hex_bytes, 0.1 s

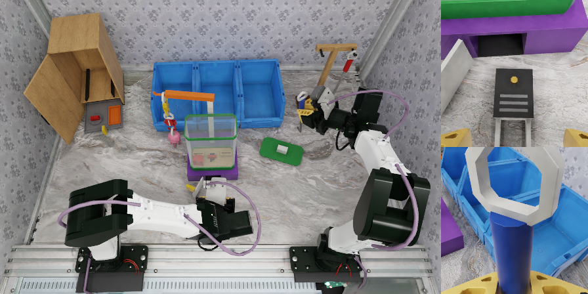R 238 727 538, -76 32 57, 54 -19 82, 16. L -13 878 313, 5 70 72, 100 -2 -5, 55. Camera 943, 0 87 49, 100 0 0

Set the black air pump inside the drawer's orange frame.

7EE89D80578F811875FFF7FD8047FA80080080068B
